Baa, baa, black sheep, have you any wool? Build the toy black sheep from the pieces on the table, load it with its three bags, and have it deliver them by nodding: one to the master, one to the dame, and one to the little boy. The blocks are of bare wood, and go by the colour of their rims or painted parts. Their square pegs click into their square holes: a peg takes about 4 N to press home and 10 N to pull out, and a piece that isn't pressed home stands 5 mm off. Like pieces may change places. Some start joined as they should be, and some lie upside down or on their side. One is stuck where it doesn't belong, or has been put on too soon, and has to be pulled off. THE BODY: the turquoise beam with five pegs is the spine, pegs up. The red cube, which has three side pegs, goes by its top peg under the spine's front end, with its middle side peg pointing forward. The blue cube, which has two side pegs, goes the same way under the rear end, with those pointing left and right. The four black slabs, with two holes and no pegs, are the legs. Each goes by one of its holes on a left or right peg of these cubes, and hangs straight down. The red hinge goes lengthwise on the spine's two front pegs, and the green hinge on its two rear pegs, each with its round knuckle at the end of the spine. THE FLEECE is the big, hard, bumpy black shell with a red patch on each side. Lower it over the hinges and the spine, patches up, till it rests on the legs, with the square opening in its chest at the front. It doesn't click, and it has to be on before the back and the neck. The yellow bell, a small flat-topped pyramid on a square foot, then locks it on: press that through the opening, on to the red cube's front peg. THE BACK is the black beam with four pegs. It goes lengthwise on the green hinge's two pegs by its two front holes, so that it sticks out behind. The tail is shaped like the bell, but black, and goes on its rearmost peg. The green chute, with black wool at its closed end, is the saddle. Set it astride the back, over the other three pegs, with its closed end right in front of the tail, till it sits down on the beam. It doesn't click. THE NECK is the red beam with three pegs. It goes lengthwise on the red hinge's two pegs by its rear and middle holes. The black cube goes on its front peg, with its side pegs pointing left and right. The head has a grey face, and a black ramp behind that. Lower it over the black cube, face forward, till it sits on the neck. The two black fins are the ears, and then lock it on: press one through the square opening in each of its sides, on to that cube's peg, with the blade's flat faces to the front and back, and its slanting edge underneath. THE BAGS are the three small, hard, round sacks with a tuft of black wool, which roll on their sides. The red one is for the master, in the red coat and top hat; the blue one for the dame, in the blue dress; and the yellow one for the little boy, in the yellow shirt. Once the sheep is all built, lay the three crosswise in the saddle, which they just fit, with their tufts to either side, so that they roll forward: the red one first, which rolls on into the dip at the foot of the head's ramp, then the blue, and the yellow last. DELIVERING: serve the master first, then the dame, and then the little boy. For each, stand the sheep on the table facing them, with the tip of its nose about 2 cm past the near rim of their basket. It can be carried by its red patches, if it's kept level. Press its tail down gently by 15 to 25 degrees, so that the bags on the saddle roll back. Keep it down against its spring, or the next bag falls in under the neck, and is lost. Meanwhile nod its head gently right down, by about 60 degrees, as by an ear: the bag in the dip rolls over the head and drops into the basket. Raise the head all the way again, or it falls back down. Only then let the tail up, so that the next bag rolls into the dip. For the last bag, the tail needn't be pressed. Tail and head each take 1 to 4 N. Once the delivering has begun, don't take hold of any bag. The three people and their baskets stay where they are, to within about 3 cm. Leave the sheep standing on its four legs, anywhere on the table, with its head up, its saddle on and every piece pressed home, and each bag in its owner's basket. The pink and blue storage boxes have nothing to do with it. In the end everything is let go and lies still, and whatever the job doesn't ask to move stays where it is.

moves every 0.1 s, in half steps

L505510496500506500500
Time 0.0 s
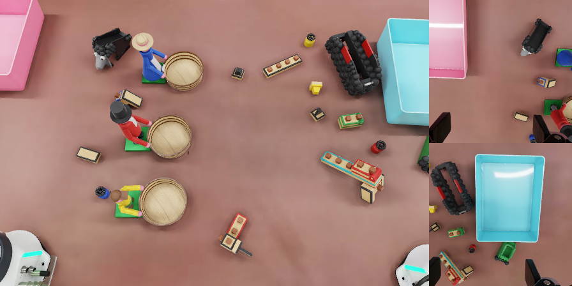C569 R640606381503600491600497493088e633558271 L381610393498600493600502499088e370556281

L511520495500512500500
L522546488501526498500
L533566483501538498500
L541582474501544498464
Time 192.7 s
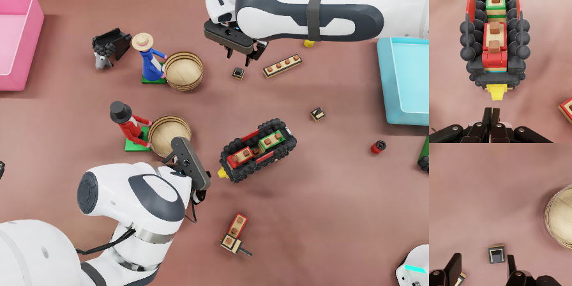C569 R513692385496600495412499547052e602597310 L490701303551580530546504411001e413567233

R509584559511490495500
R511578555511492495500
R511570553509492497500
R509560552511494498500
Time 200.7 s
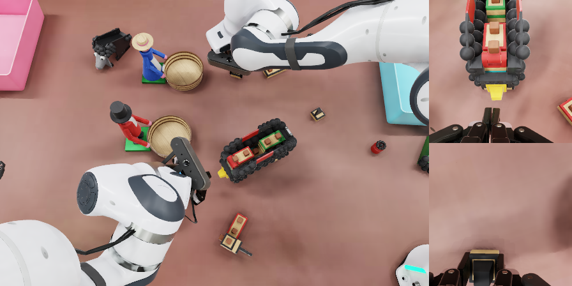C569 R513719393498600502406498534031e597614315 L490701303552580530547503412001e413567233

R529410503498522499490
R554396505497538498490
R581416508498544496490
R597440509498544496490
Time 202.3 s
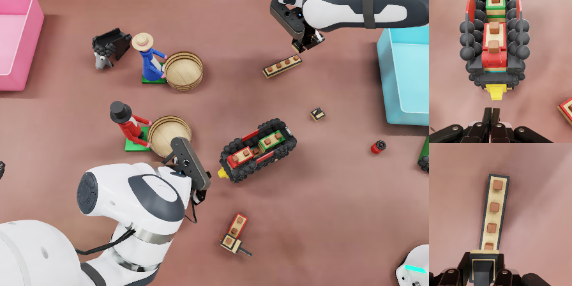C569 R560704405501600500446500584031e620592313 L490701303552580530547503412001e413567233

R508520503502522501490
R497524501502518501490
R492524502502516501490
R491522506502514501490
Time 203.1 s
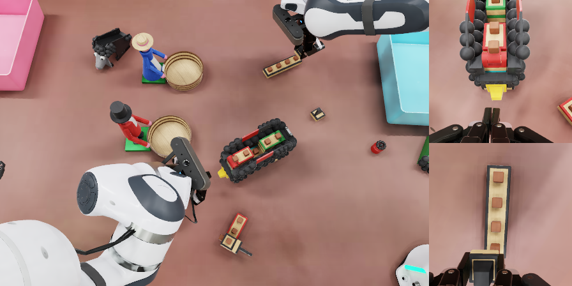C569 R562709403501600499453501588031e620593313 L490701303552580530547503412001e413567233

R487520513503508502490
R487516513503508502490
R488510511502508501490
R487506513502508501490
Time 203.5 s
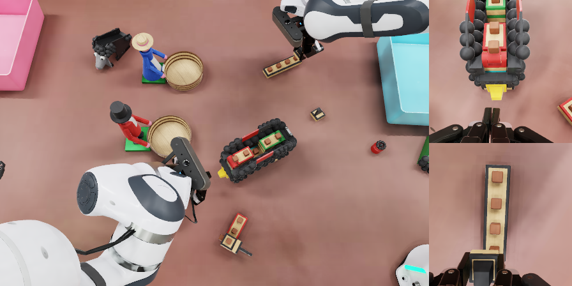C569 R562711403500600500454501589031e620594314 L490701303552580530547503412001e413567233

R487504513502508501490
R487504513502506501490
R488504514
R491502513
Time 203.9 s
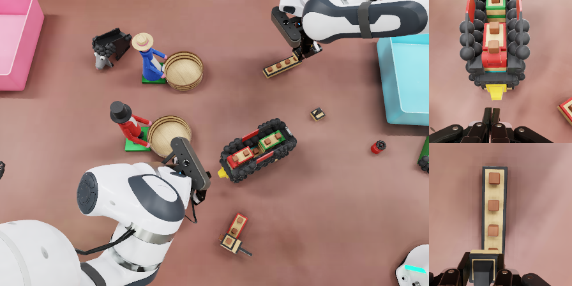C569 R561711404500600500455500589031e619594314 L490701303552580530547503412001e413567233

R494500513
R496502509
R499502504
hold
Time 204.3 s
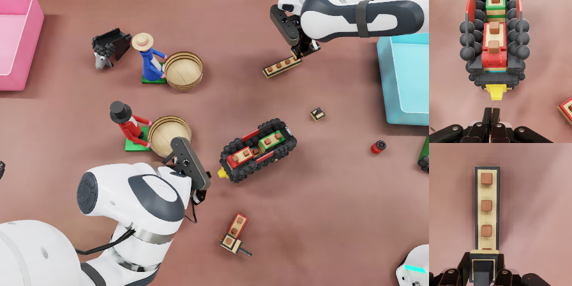C569 R560712405500600501456499590031e618595314 L490701303552580530547503412001e413567233

hold
hold
R502498497
R502498497
R502498497
R502498497
R502498497
R502498497
R502498497
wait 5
R498502499501500498490
R497506498503500495490
R496510499
R498512499
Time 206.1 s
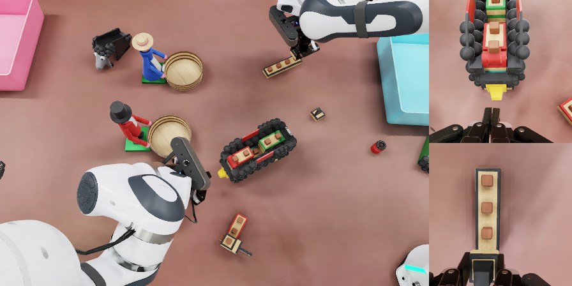C569 R559712405500600500456500590031e618595314 L490701303552580530547503412001e413567233

R502514501
R505518503
R507518504
R505518503
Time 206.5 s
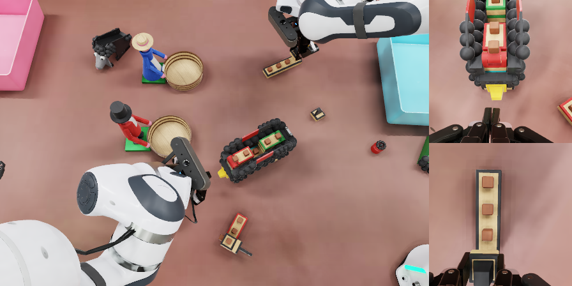C569 R559712404500600500456500590031e618595314 L490701303552580530547503412001e413567233

R505516503
R504516505
R504514505
R504514505
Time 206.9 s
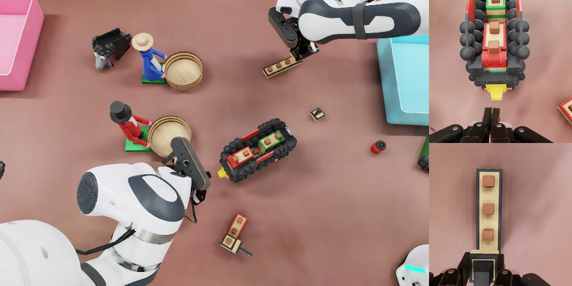C569 R560713404501600500456500590031e618596314 L490701303552580530547503412001e413567233

R501512506
R501508506
R500504507
R501502506
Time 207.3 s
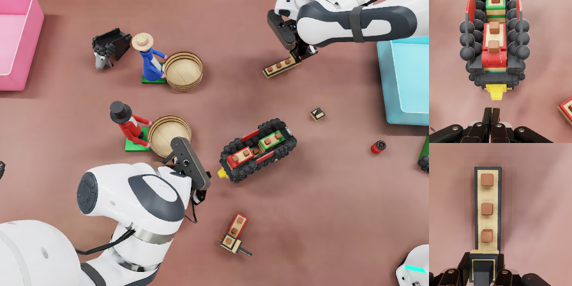C569 R560715404502600501456500590031e617596315 L490701303552580530547503412001e413567233

R502500504
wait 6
R500500500
R500502500
hold
hold
R500504500
hold
hold
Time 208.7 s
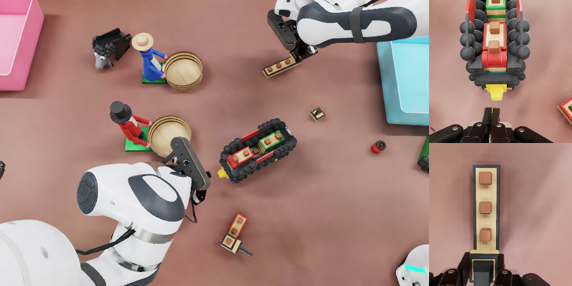C569 R560715405502600502456499590031e617596315 L490701303552580530547503412001e413567233

R500504500
hold
R500504500
R501506498
R501508498
R501510498
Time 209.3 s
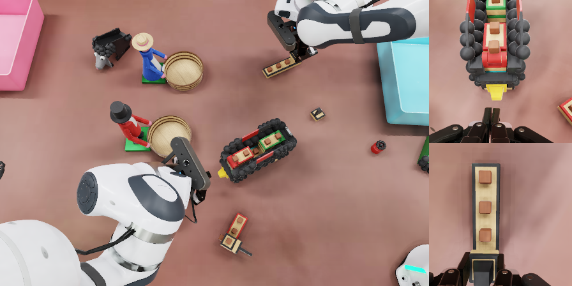C569 R560716405502600502456499590031e617597315 L490701303552580530547503412001e413567233

R501510498
R501512498
R501512498
R501518498499500502490
R502522497
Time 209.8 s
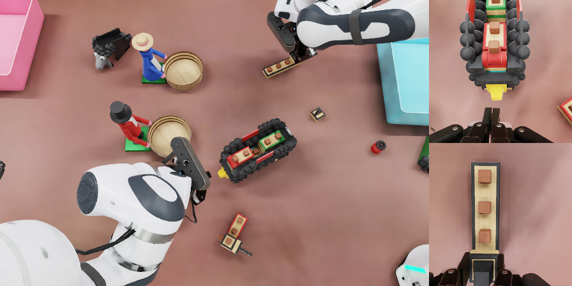C569 R560717405502600502456499590031e617597315 L490701303552580530547503412001e413567233

R502526497494502501490
R503528495493504500490
R503530495494504498490
R502530494493504496490
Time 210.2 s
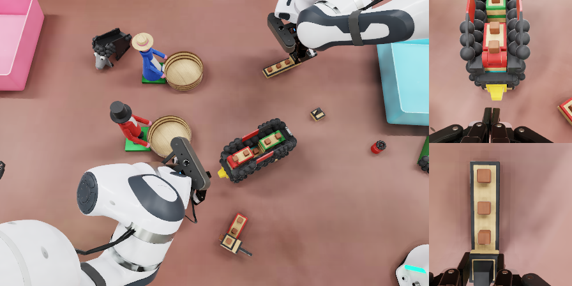C569 R560718405502600501457499590031e617598315 L490701303552580530547503412001e413567233

R502536494498502496490
R503540492501500496490
R503544492501496498490
R504550491502494501490
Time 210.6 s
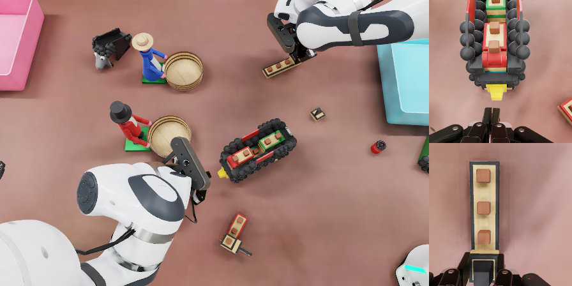C569 R560718405502600502457499590031e617598315 L490701303552580530547503412001e413567233

R505554489499494504490
R500500500500500500490
hold
hold
hold
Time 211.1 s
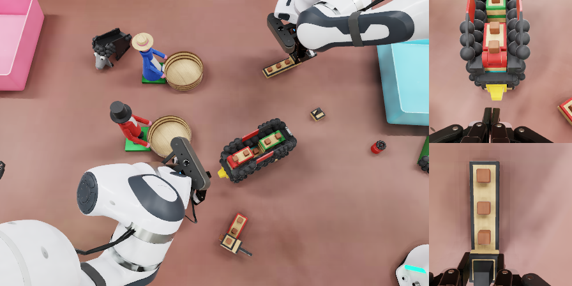C569 R560718405502600502457499590031e617598315 L490701303552580530547503412001e413567233

R500500500500500500514
R500500500500500500514
R500500500500500500514
R500500500500500500511
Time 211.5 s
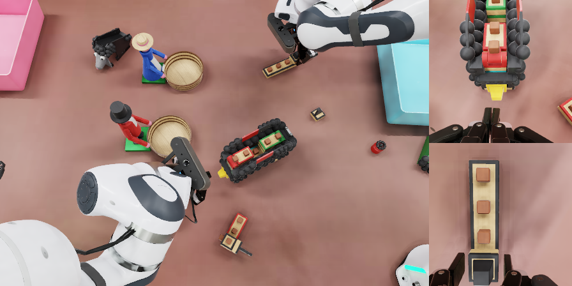C569 R560718405502600502457499590045e617598315 L490701303552580530547503412001e413567233

hold
hold
R497500498
R497500498
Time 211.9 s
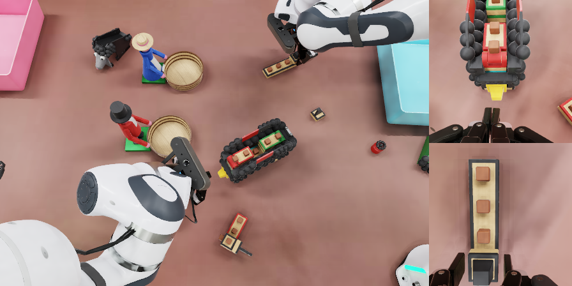C569 R560718405503600503457499590045e617598315 L490701303552580530547503412001e413567233

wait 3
R498490499
R498480499
R497460498
R498438496
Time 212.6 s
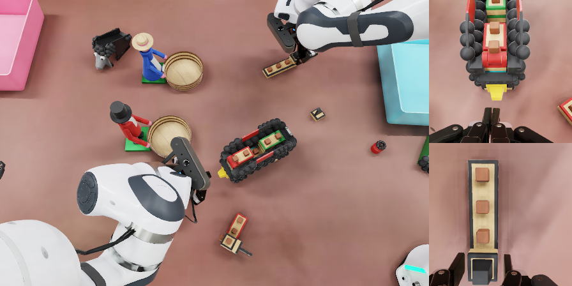C569 R560717406502600503457498590045e616597315 L490701303552580530547503412001e413567233

R475426483497500501507
R453420466496498502507
R439442455494496501507
R438466452
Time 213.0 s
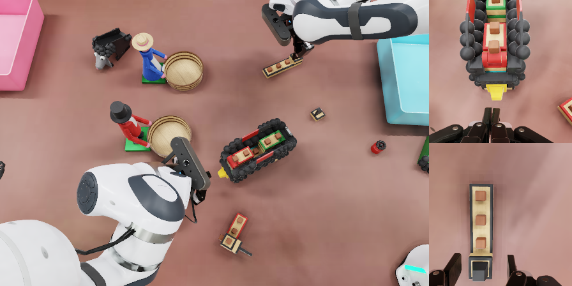C569 R553708404501600504456497590052e615593313 L490701303552580530547503412001e413567233

R451488455
R464498464
R475500469
R485498476
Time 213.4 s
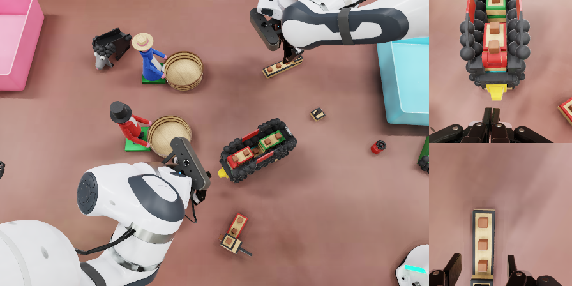C569 R546708400501600504455497589052e612593311 L490701303552580530547503412001e413567233

R489500481
R489500481
R487500480
R484502480
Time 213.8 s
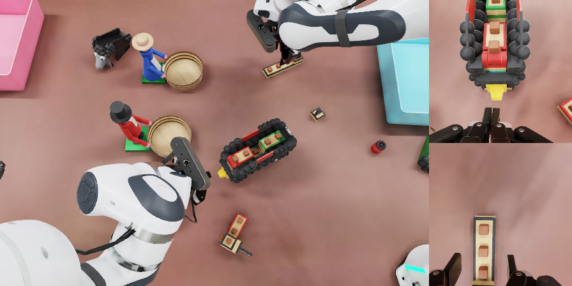C569 R544708398501600504455497589052e611593311 L490701303552580530547503412001e413567233

R484502480
R489502483
R496502485
R501502488
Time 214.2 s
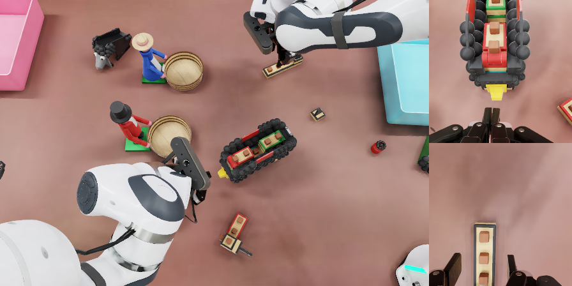C569 R542708397501600503455497589052e610593311 L490701303552580530547503412001e413567233

R504502491
R504502491
R504502491
R501500491
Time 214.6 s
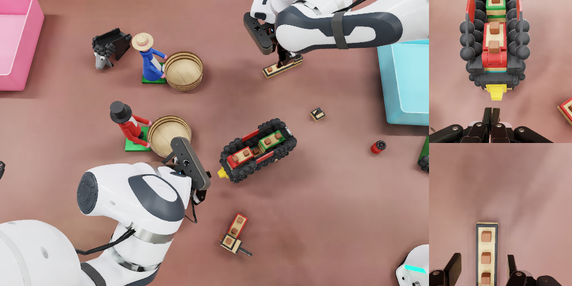C569 R543708397502600503456498590052e610593311 L490700303552580530547503412001e413567233

R499500494
R498500496
hold
hold
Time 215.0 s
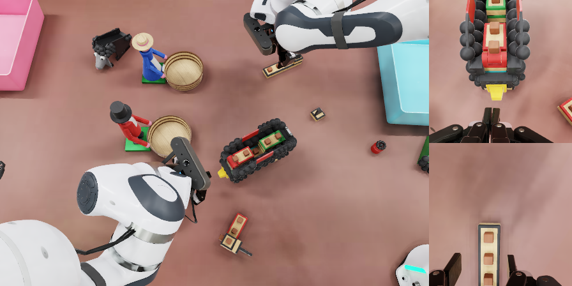C569 R543708396502600502456499590052e610593311 L490700303552580530547503412001e413567233

hold
hold
hold
hold
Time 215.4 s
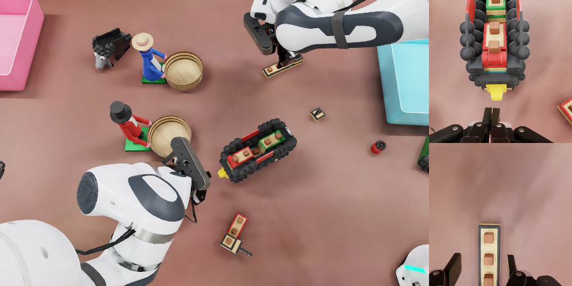C569 R543708396501600502456499590052e610593311 L490700303552580530547503412001e413567233

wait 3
R498522503499498502500
R498546503
R498564506
R496572509
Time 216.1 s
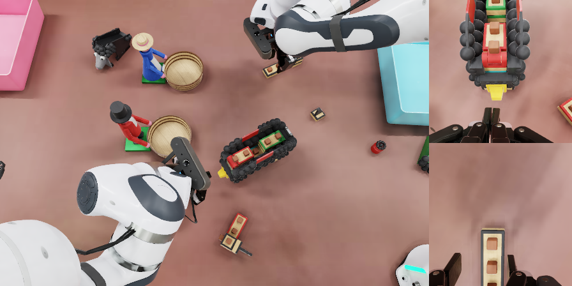C569 R542713394501600499456501590052e610595312 L490700303552580530547503412001e413567233

R497560515
R498544521
R500524522504498501500
R499512523506496499500
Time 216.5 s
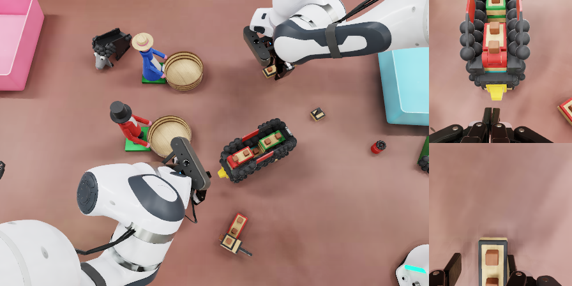C569 R542720394499600497457502590052e610599314 L490700303552580530547503412001e413567233

R500506522507496500500
R500504522508496498500
R501504520507496497500
R502504518507496497500
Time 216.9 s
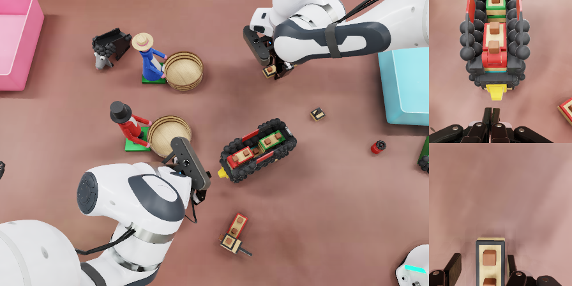C569 R542721394499600498457502590052e610600315 L490700303552580530547503412001e413567233

R502504518507496497493
R502504518507496497493
R501504517507496497493
R501504513504496498500
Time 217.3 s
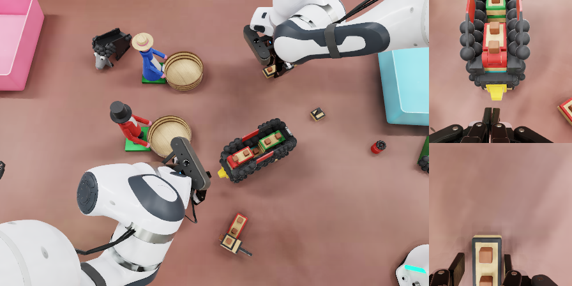C569 R542721395499600499457500590045e610600315 L490700303552580530547503412001e413567233

R499504509504496498460
R501502506503496499460
R502500504501498498460
R502500501500498500469
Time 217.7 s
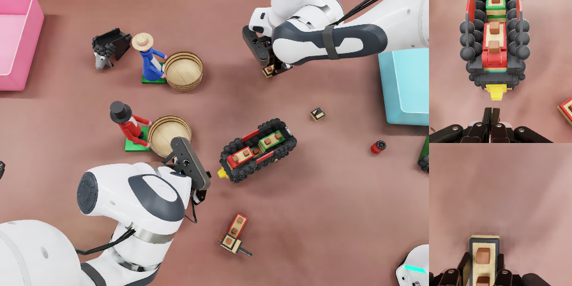C569 R542721396500600501456499590031e609600315 L490700303552580530547503412001e413567233

R503500499500500500470
R503500499500500500470
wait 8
R501490498
R501480498
R501452498
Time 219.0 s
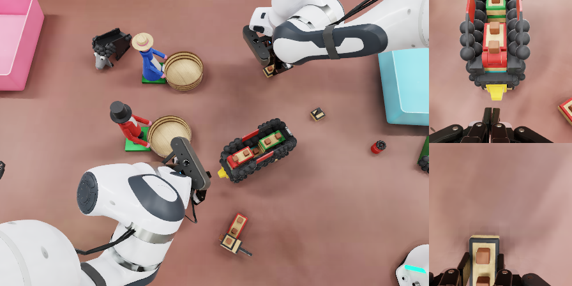C569 R542721397500600501456499590031e609600315 L490700303552580530547503412001e413567233

R499424497
R497392469
R494370436
R494382405496498499490
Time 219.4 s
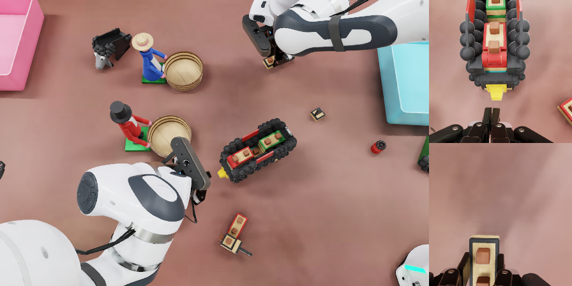C569 R541709397500600504454497589031e610594312 L490701303552580530547503412001e413567233

R497402381494500498490
R501426369491502499490
R508452390491504499490
R507458395493506500490
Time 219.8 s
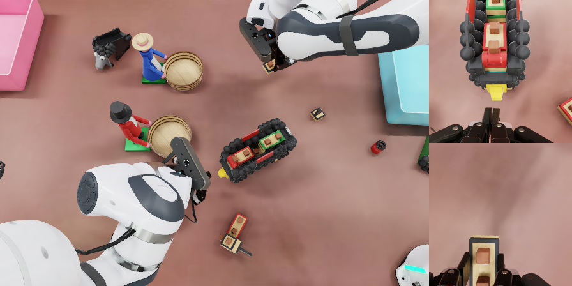C569 R539699385501600503452498587031e612583304 L490701303552580530547503412001e413567233

R506458393494506501490
R499452386495506504490
R499458403495506504490
R503452401496506502490
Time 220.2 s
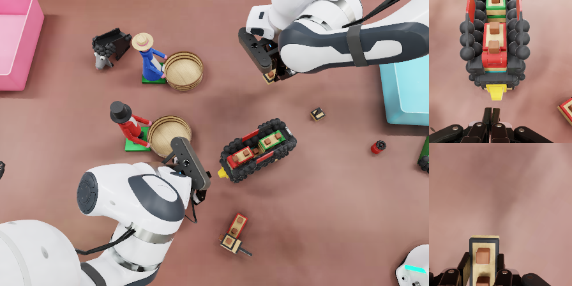C569 R538695374501600502451499587031e613576298 L490701303552580530547503412001e413567233

R502452398496508502490
R501450390498508503490
R503458408498508503490
R505456405499508502490
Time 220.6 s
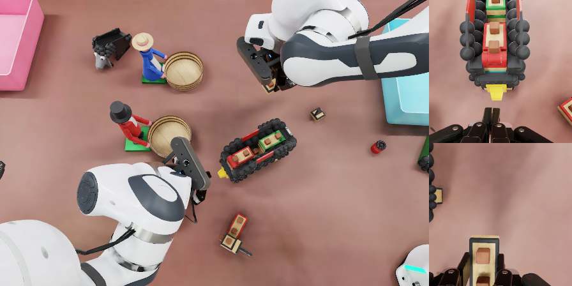C569 R536690363501600502450499587031e614570291 L490701303552580530547503412001e413567233

R506454401497508501490
R501450393496508502490
R504458411498506503490
R508456409499506502490
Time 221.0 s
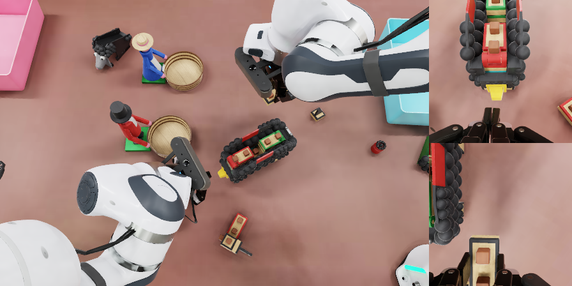C569 R535686352500600501450500586031e615565283 L490701303552580530547503412001e413567233

R508456405499508502490
R505452395499508502490
R506460415499506502490
R508466412502506501490
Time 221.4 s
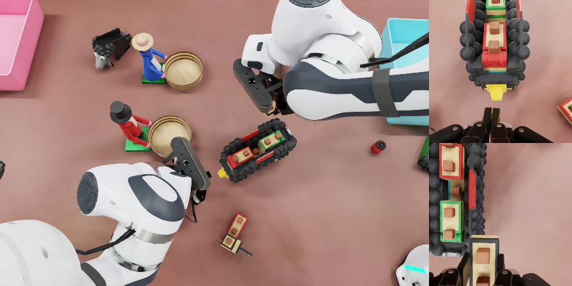C569 R533681341500600500449500586031e615561274 L490701303552580530547503412001e413567233

R510472408500506500490
R508478405500506500490
R508480416500506500490
R509498439502506501490
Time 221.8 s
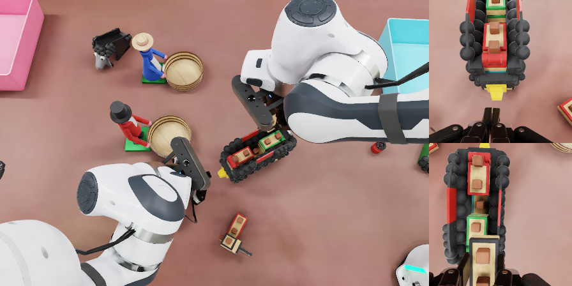C569 R533679331501600500449500586031e615558266 L490701303552580530547503412001e413567233

R509514461501508503490
R509526472501508503490
R505528477498510503490
R502524482498508503490
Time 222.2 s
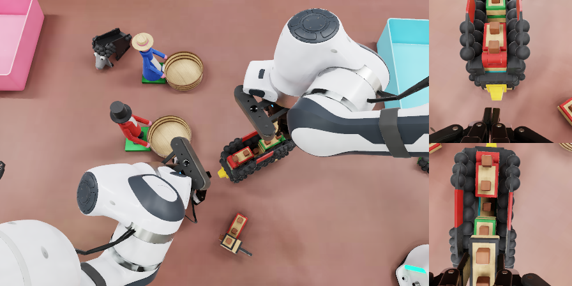C569 R534682328501600501449499586031e615558264 L490701303552580530547503412001e413567233

R500522486499508502490
R498520489499508502490
R497522491499506502490
R498524492499506502490
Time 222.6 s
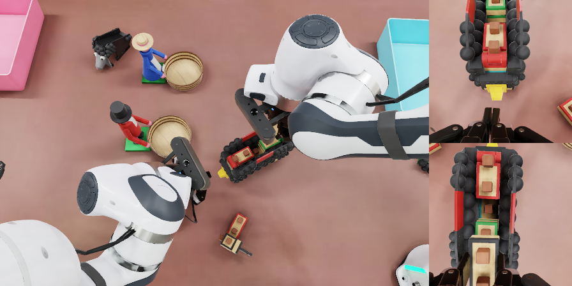C569 R534685327500600500449500586031e615558265 L490701303552580530547503412001e413567233

R498522492
R499516494
R501510496
R501506496
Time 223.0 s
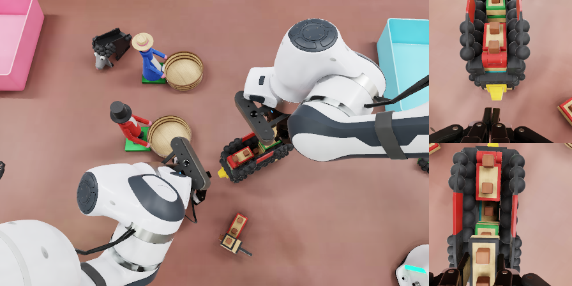C569 R534687327500600500449500586031e615558267 L490701303552580530547503412001e413567233

R501504496
R501502496
R501502496
hold
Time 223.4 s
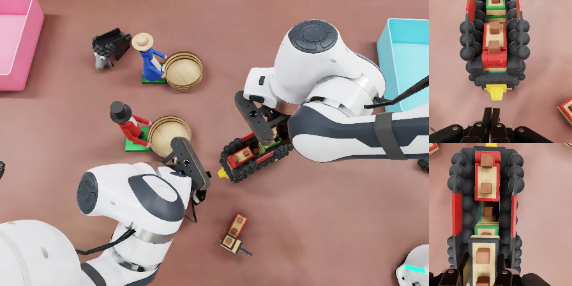C569 R534687327499600500451500587031e615558267 L490701303552580530547503412001e413567233

hold
hold
hold
hold
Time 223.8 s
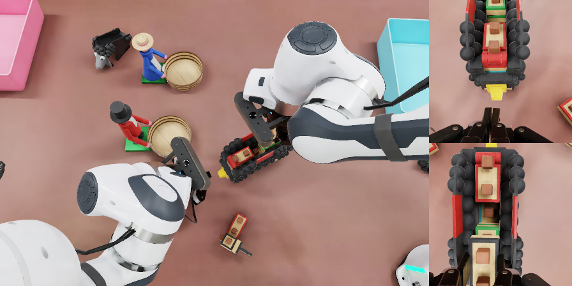C569 R534687326500600500452500588031e615558267 L490701303552580530547503412001e413567233

hold
R500502500
R497506498
R495508497
R493510496
R495512497
